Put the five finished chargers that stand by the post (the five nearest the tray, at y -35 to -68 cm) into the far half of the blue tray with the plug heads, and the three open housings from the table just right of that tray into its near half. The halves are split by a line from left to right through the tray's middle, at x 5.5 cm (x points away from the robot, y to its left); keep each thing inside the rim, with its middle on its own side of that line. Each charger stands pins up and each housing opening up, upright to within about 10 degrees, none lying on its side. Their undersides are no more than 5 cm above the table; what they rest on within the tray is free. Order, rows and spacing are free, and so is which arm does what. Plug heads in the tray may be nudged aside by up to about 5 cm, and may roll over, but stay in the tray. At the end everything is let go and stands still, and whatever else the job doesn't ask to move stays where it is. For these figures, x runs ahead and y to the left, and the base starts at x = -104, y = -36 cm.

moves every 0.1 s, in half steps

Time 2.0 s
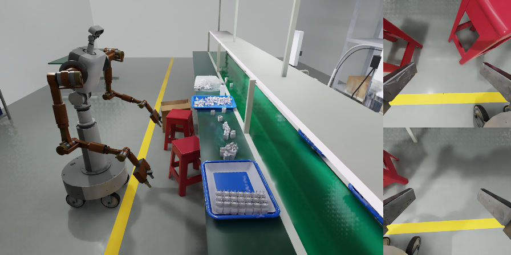C527 R432762563549587497496499400084e313685563 L423764790552585498499498400084e302681797 E500538

L498492508 B500500502
R500500492 L509478522
R500500492 L507458538502496498500
R500500496 L504442554
R502500496 L502424570500494500500e492482566
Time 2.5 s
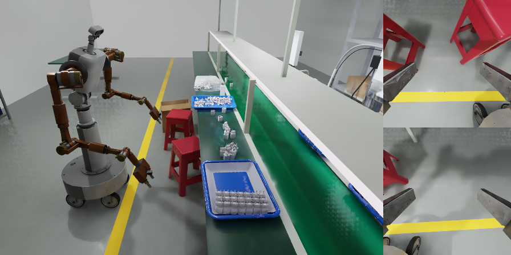C527 R432762563549587497496499400084e313685563 L421755797552586499501498400084e300679802 E500538

R502498496 L500408584500492502500e494478574
L501402590502492500500
L498402588502490500500
L496402588502488502500
L498402588502488502500
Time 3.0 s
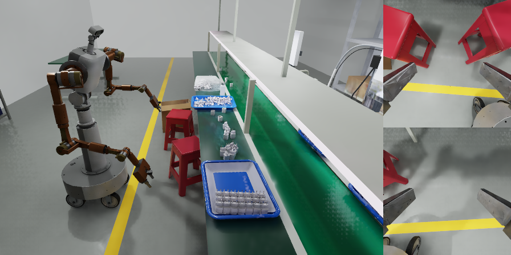C527 R432763563549587497496499400084e313685563 L419733817549587503509498400084e299674818 E500538

L500400588502488500500
L500400588502488500500
L498400588502488502500
L499398590500488502500
L498398588500488500500
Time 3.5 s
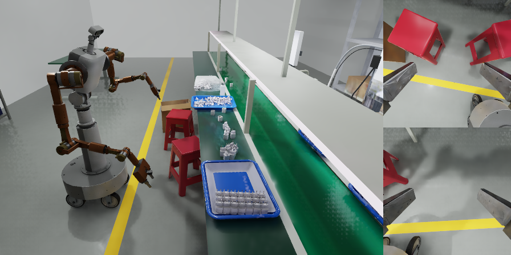C527 R432763563549587497496499400084e313685563 L415706842544589508521499402084e302665837 E500538

L500398588502488500500
L498398586502488502500e524446577
L498396586502488500500e522442577
L498396588502490500500
L498398586500490500500
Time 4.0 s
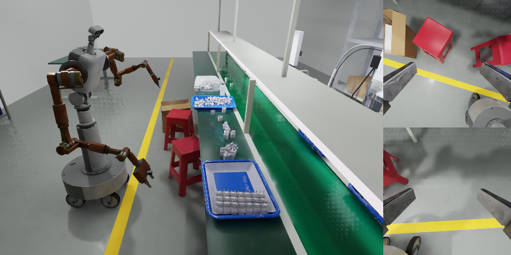C527 R432763563549587497496499400084e313685563 L413680864540591513531499405084e307652855 E500538

L500398584502490500500
L498400582502492500500
L500414568
L502428556500496498500
L503450540
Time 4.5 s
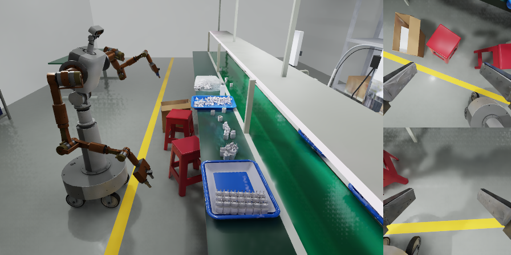C527 R432763563549587497496499400084e313685563 L411660882538591515537499407084e312639866 E500538

L505466524
L506480512
L506488506
L506490504
L508490502
L508490502
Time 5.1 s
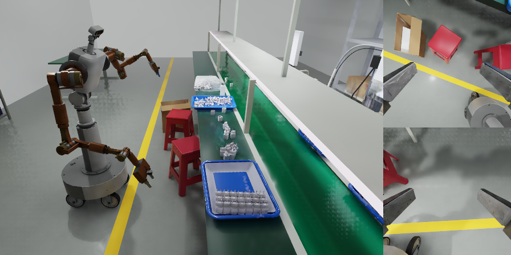C527 R432763563549587497496499400084e313685563 L411658884538591515537499407084e312638867 E500538

L506490504
L504494502
L504496500
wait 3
B504497498
B508495497
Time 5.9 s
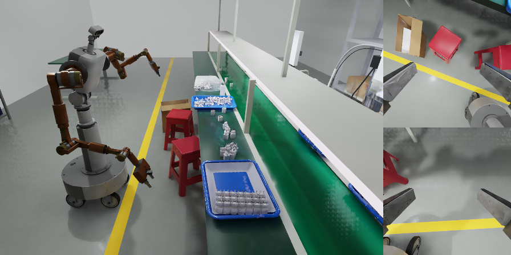C527 R432763563549587497496499400084e313685563 L411657884538591515537500407084e313637867 E500538

B512492496
B515490495
B516490494
B516490494
B516490494
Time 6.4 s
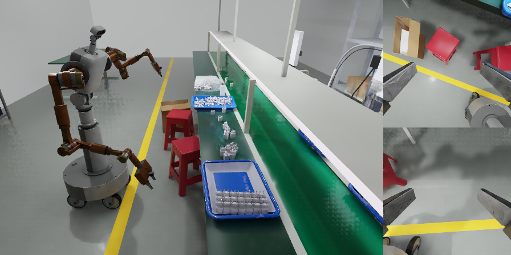C527 R436763559549587496495499400084e317685560 L417657880539591515536500407084e319637864 E500538

B516489494
B516489494
B516489494
B517489494
B516490494
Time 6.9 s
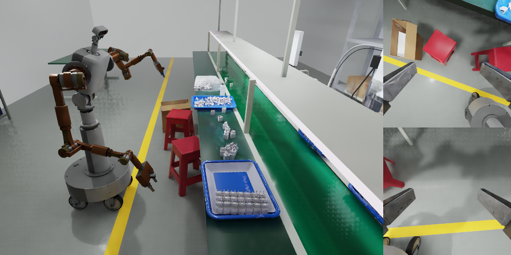C527 R439763553549587496493499400084e320685556 L425657875539591514535500406084e326637860 E500538

B516490494
B516490494
B516489493
B516489494
B516489494
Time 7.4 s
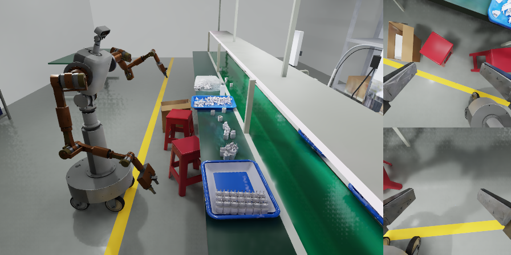C527 R443763547549587495492499400084e323685552 L433657869539591514533500406084e334637856 E500538

B516489494
B516490494
B517490493
B517490494
B516489494
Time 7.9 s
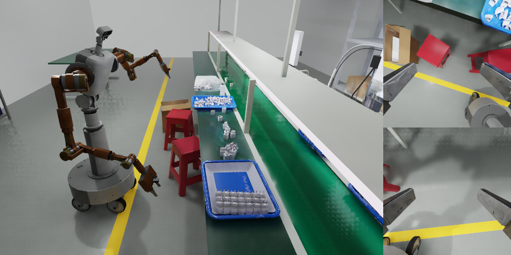C527 R446763542549587494490499400084e327685548 L442657864539591513532500405084e342637852 E500538

B516489494
B516489494
B516490494
B516490494
B516490493
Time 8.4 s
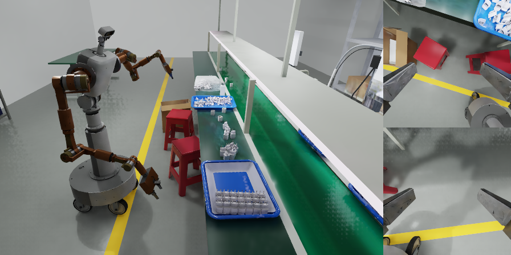C527 R449763536549587493489499401084e330685544 L449657858539591512531500405084e350637848 E500538

B516489493
B516489494
B516489494
B516489494
B516490494
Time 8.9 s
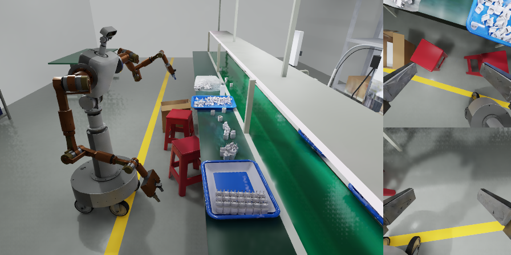C527 R452763530549587493487499401084e333685540 L457657852540591512529500404084e358637843 E500538

B516490494
B517490494
B517490494
B517489494
B516489494
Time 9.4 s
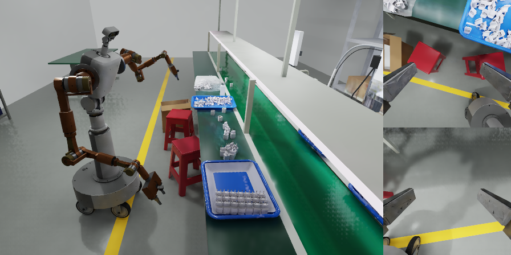C527 R455763525549587492486499401084e336685537 L464657847540591511528500404084e365637839 E500538

B516489493
B516490493
B516490494
B516490494
B516489494
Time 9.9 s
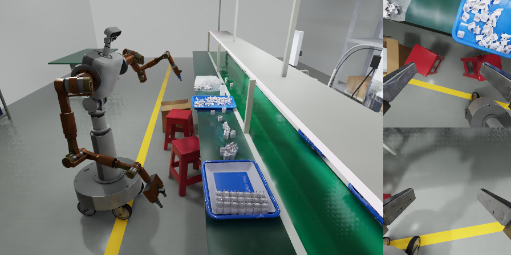C527 R457763519548587491485499401084e339685532 L472657841540591511526500404084e372637835 E500538

B516489494
B516489494
B516490493
B516490493
B516490494
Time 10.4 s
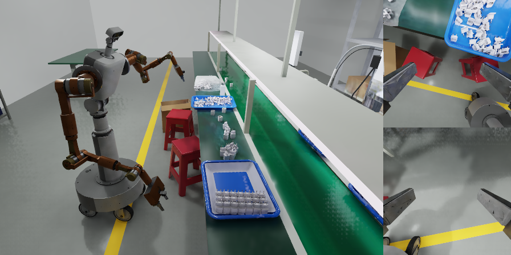C527 R460763512548587491483499401084e342685528 L480657834540591510525500403084e380637830 E500538

B516490494
B516489494
B517489494
B517489494
B517490494
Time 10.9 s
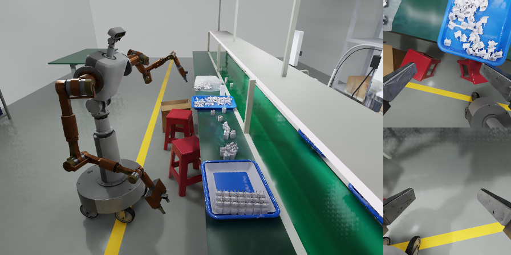C527 R463763506548587490482499402084e345685523 L488657827540591509523500403084e388637825 E500538

B516490494
B516490494
B516490494
B516489493
B516489493
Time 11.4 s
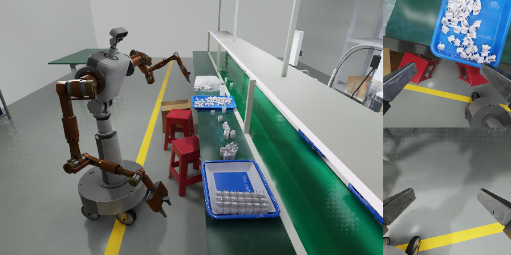C527 R466763500548587489480499402084e348685519 L495657821540591509522500402084e395637820 E500538

B516489494
B516490494
B516490494
B516490494
B516490494
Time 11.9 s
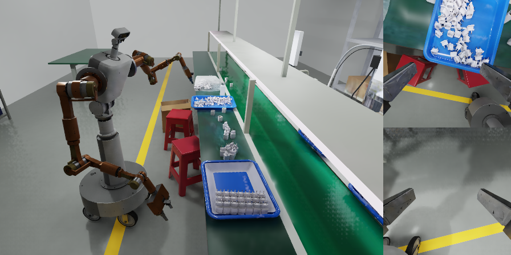C527 R468763494548587488479499402084e351685515 L502657814540591508520500402084e402637815 E500538

B517489494
B517489494
B517489493
B516490493
B516490494
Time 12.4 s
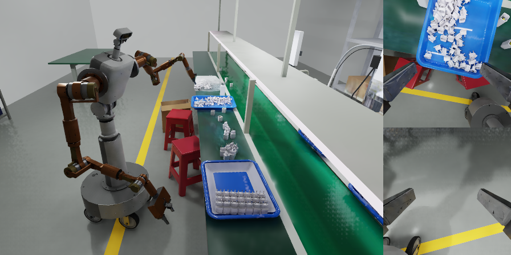C527 R471763488548587488477499403084e353685510 L510657807541591508519500402084e410637809 E500538

B516490494
B516490494
B516490494
B516490494
B516489494
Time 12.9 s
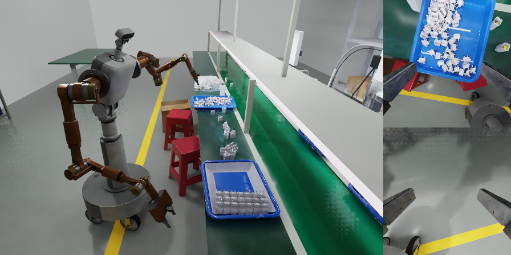C527 R473763482547587487476499403084e356685506 L517657801541591507517500402084e417637804 E500538

B516489494
B517489494
B517490493
B517490493
B516490493
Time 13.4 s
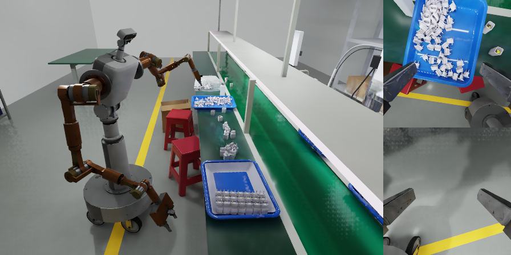C527 R475763475547587486474499403084e359685502 L524657794541591506516500401084e424637799 E500538

B516490494
B516490494
B516490494
B516489494
B516489494
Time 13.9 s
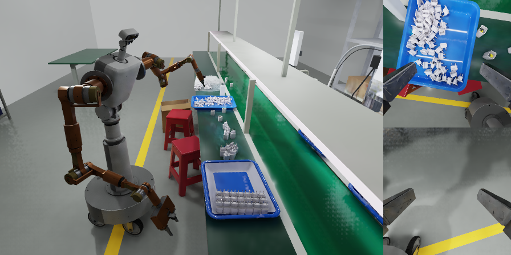C527 R477763469547587486473499404084e361685497 L531657787541591506514500401084e431637793 E500538

B516489494
B517490494
B517490494
B517490494
B516490494
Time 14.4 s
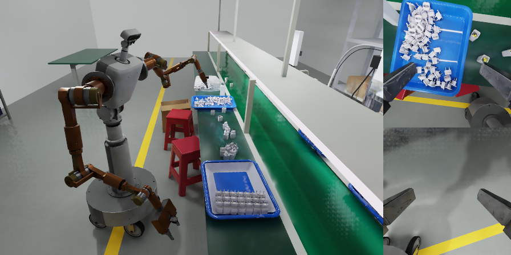C527 R479763463547587485471499404084e364685493 L537657780541591505513500401084e438637788 E500538

B516490493
B516490494
B516490494
B516489494
B516489493
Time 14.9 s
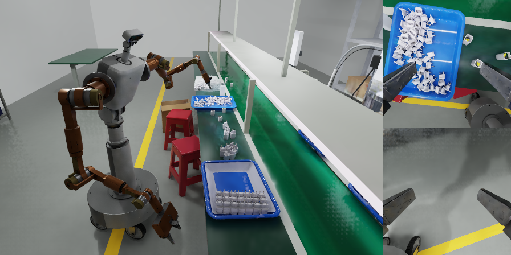C527 R481763457547587484470499405084e366685488 L544657773541591505512500401084e444637782 E500538

B516489493
B516490494
B517490494
B517490494
B512493495
